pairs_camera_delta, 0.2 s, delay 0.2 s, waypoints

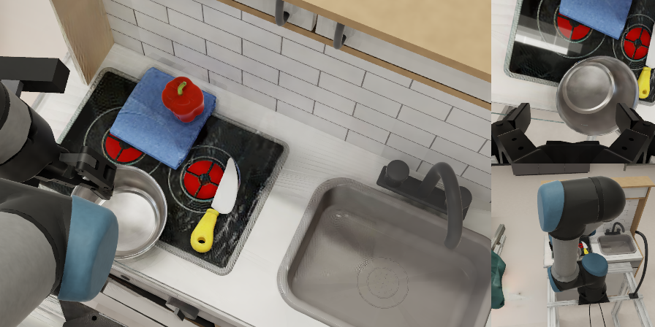R -196 26 843, 24 37 90, 96 7 -28, 85. Camera 945, 0 -38 -93

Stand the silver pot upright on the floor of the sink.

position x=-13 y=+13 z=+13 rotation rx=-0.4 ry=-0.5 rz=-4.4
